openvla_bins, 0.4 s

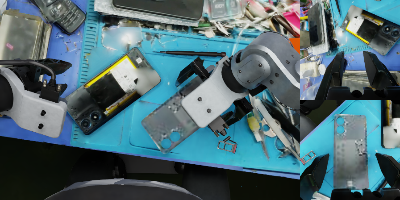R 77 5 663, -44 36 83, -61 -79 2, 81. L -130 -34 598, 57 -23 79, -30 84 46, 31. Camera 697, 2 -2 -100

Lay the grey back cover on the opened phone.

129 130 130 126 130 128 255 128 127 128 128 128 128 94
